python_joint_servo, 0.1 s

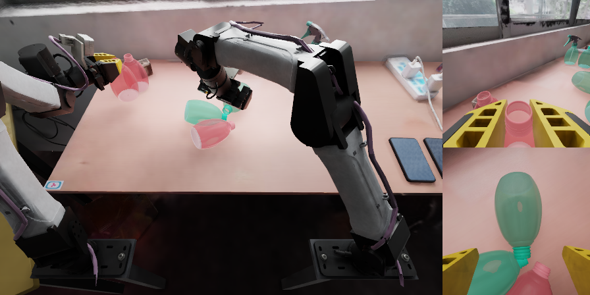R joints 44 137 127 -68 31 72, 424 -18 104, 48 -24 -84, -51 -86 -4, 93. L joints 17 113 58 51 57 5, 495 314 178, 76 -65 -4, -65 -76 -2, 24. Camera -87 -6 545, 59 1 -81, 0 -100 -1
right.servo_j([0.765, 2.389, 2.217, -1.193, 0.534, 1.254])
right.gripper.move(0.093)
left.servo_j([0.291, 1.978, 1.010, 0.886, 1.002, 0.085])
left.gripper.move(0.024)

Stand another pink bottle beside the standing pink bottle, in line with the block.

right.servo_j([0.786, 2.367, 2.172, -1.155, 0.619, 1.225])
right.gripper.move(0.094)
left.servo_j([0.303, 2.009, 0.977, 1.031, 1.006, 0.012])
left.gripper.move(0.019)
